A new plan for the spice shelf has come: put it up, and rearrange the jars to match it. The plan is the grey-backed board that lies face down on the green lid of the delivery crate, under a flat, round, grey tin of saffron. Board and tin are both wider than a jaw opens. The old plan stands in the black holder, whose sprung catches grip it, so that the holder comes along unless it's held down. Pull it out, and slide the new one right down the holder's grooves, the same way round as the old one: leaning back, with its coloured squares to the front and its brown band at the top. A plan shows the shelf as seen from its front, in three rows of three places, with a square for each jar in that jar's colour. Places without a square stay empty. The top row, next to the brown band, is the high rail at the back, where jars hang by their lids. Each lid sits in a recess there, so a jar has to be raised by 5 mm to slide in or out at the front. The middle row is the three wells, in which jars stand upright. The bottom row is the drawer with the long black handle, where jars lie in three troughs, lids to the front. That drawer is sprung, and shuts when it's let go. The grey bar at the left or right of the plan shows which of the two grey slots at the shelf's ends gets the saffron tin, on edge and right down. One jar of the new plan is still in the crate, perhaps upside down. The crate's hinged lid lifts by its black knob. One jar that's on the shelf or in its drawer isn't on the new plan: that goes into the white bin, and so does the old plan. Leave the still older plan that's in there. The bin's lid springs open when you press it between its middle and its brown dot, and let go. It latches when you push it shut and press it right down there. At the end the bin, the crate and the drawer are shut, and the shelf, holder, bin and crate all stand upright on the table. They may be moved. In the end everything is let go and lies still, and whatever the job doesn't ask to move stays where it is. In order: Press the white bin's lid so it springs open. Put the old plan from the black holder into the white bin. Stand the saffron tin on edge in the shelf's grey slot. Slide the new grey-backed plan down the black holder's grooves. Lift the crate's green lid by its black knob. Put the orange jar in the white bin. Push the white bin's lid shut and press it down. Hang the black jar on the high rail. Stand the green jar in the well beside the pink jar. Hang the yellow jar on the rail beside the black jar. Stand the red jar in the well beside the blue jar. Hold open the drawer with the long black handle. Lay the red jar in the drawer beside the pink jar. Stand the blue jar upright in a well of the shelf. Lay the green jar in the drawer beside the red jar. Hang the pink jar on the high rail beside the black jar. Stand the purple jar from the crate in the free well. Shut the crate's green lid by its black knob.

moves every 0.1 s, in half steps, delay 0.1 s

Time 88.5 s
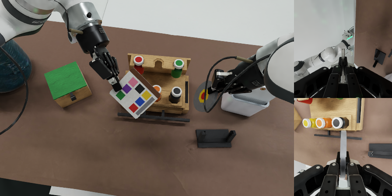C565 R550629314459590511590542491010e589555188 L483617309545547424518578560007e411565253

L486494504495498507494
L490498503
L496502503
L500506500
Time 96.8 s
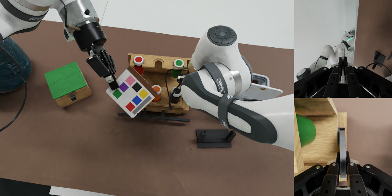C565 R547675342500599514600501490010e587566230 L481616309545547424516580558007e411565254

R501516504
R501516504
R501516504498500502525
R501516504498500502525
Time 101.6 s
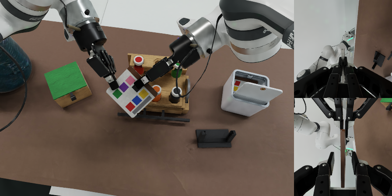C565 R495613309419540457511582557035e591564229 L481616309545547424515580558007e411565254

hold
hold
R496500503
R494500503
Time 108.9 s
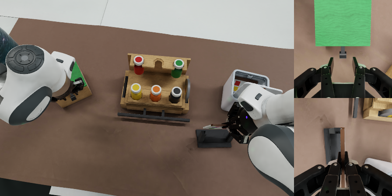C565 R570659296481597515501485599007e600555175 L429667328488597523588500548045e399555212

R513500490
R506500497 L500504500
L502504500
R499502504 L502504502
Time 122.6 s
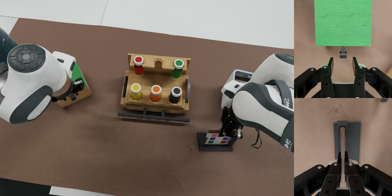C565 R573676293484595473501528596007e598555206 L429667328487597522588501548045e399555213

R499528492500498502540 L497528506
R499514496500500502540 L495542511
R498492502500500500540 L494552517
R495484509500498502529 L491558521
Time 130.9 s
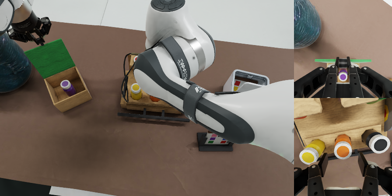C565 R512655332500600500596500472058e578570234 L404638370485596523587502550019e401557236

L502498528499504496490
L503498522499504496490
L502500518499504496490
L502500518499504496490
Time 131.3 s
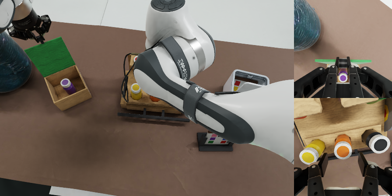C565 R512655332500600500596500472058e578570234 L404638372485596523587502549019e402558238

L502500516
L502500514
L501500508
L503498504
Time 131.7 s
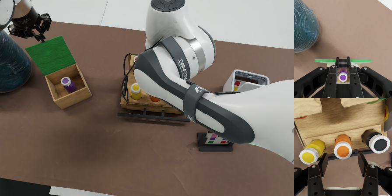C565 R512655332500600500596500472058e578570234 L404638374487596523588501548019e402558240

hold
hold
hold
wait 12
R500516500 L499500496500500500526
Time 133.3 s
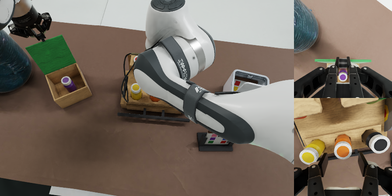C565 R512655332500600500596500472058e578570234 L404638374487597523588501548019e402559241

R500532500 L499500496500500500526
R500546500 L499500496500500500526
R500556500 L499502496498500500517
R498542502 L499508496498500500505
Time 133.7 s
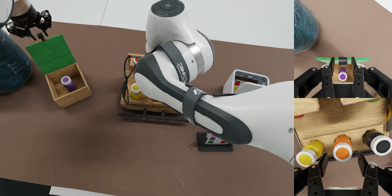C565 R512660331500600500596500472058e578570234 L404637374487596524588500548045e402558240

R499528504 L499512496
R499512506 L499512496
R499504506 L500512498
R499504506 L500510500
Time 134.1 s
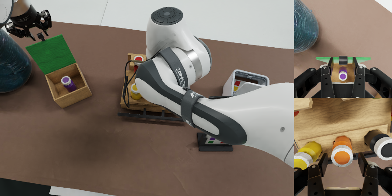C565 R512663331500600500596500472058e578571234 L404637374487596523588500548045e402558240

R499504506 L500506502
R499504506 L500504502
R499504506 L501502504
R499504506 L501502504
R499502504 L501502504
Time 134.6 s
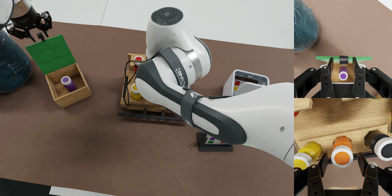C565 R512663331500600500596500472058e578571234 L404638374487597523588500548045e402558240

R499500504
R499498504
R499496504 L501498504
R499496504 L501498504
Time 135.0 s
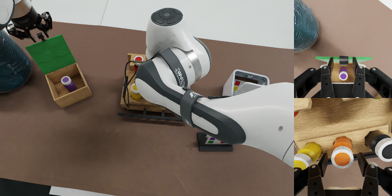C565 R512664331500600500596500472058e578571235 L404639374487597522588501548045e402558240

R499498504 L501498504
L501498504
L501498504
L501498504
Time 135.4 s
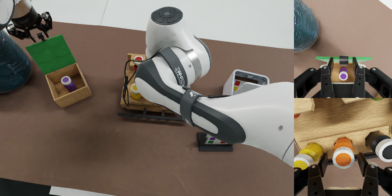C565 R511663332500600500596501472058e578571235 L404639374487597522588501548045e402558240

L501498504
hold
hold
R502498498
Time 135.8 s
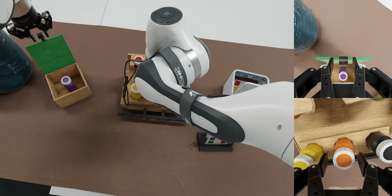C565 R511664332500600500596501472058e578571235 L404638374487597523588501548045e402558240

R504498497
hold
hold
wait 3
R500500498500500500460
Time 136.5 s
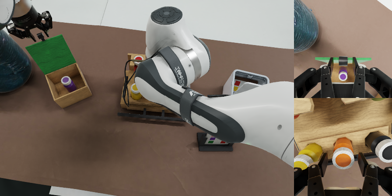C565 R512663332500600500596500472058e578571235 L404638374487597523588501548045e402558241

R500500498500500500460
R502500500500500500460
R502500500500500500460
R502500500500500500461
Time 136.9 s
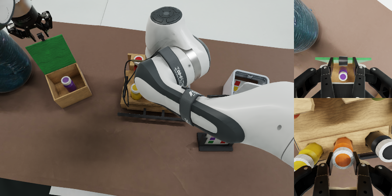C565 R511663332500600500596500472038e578571235 L404638374487597523588501548045e402558241

R502500500500500500461
R502500500500500500461
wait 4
R502478500
R502458500
R508420499
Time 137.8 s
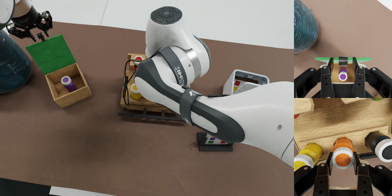C565 R512663332500600500596500472038e578571235 L404638374487597523588501548045e402558241

R516386500498500502490
R526358501494500503490
R534344500493498505490
R534342502489498508490
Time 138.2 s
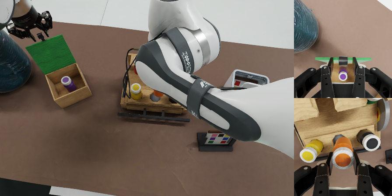C565 R515648332502600499596498471038e579570233 L404638374487597523588501548045e402558241

R531346502487496510490
R529350504487496512490
R527354507488496514490
R542372513486496516490
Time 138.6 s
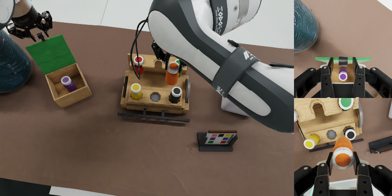C565 R524623331503600495595495470038e581569233 L404638374487597523588501548045e402558241

R557388521484494516490
R585424531484494516490
R604452537486494516490
R616482539486494518490
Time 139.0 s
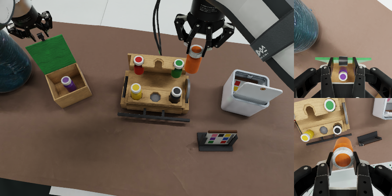C565 R538605332502599489595494470038e583572238 L404638374487597523588501548045e402558241

R621496533488494518490
R625500528488494516490
R626500522488494516490
R626498520490494515490
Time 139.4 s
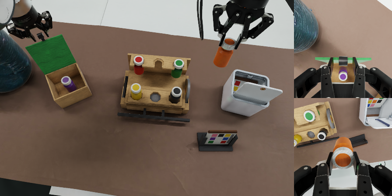C565 R561604336500599483595495470038e589575243 L404638374487597523588501548045e402558241

R624500524490494515490
R622518526490494515490
R619534531490494517490
R605570531490494517490
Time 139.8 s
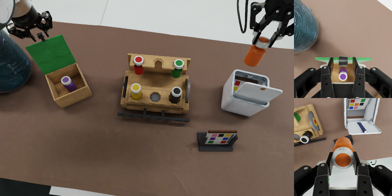C565 R584604338499597477595494470038e596578248 L404638374487597523588501548045e402558241

R592594528490496517490
R569618521492496515490
R552634513492496515490
R539642503492496515490
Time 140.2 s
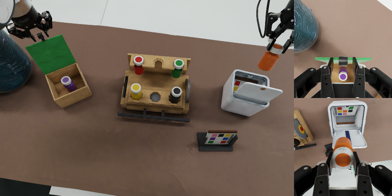C565 R601618343496596472595495470038e603581251 L404638374487597523588501548045e402558241

R533642494492496515490
R520622485494496515490
R510604481498496514490
R495562480500496512490
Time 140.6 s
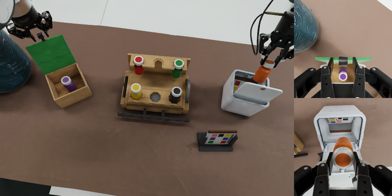C565 R609640344495594467595494471038e606581251 L404638374487597523588501548045e402558241

R486526482502498512490
R482502484504498512490
R482492488506498511490
R483492492506498511490
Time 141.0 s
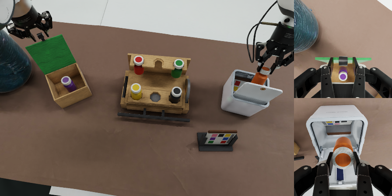C565 R610646343495594465596494471038e606580250 L404638374487597523588501548045e402558241

R483496492506498511490
R489502491503498510490
R495506491501498508490
R497506494
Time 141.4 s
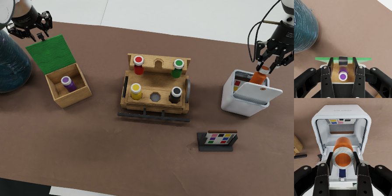C565 R608644343492594468596499472038e606578248 L404638374487597523588501548045e402558241

R500506498
R498504502
R497500504
R497498504
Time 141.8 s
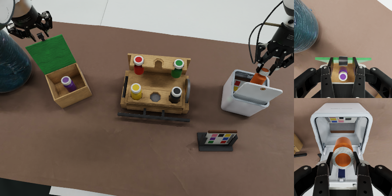C565 R608645342490594467596500472038e606577247 L404638374487597523588501548045e402558241

R499498504
R499498504
R499498504
R499498504
R499498504
R501498504
R503498504
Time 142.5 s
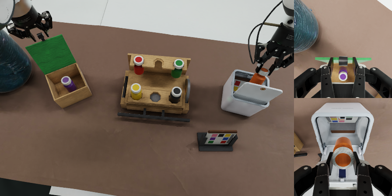C565 R607645342490594467596500472038e606577247 L404638374487597523588501548045e402558241

R503500504
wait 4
R500526498
R497550494
R494582489
R493608481
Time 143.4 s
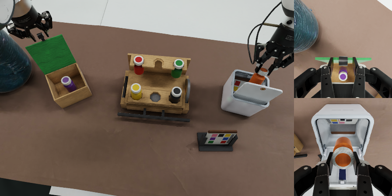C565 R607649342490594468596501472038e606577247 L404638374487597523588501548045e402558241

R492614473
R492610469
R494590469
R494572471
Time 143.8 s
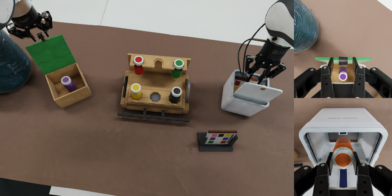C565 R607664341490594467596500472038e606577247 L404638374487597523588501548045e402558241

R494556472
R495548476
R495532478
R498518482
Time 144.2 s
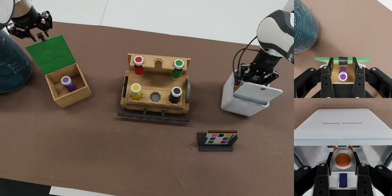C565 R606673339490594467596500471038e606577247 L404638374487597523588501548045e402558241

R498508484
R498504486
R498502486
R498502486
R498502486
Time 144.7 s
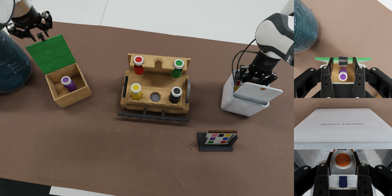C565 R606674339490594467596500472038e606577247 L404638374487597523588501548045e402558241

R498500488
R499498490
R499496494
R500496498
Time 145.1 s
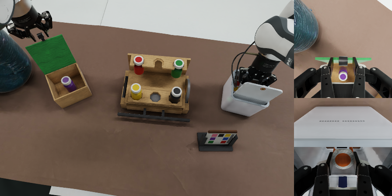C565 R606675337490594467596500472038e606576246 L404638374487597523588501548045e402558241

hold
hold
hold
hold
hold
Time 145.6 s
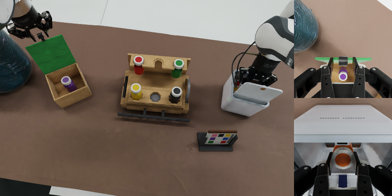C565 R606674337490594468596500472038e606575245 L404638374487597523588501548045e402558241

hold
hold
hold
R500500502498500500514
R500500502498500500511
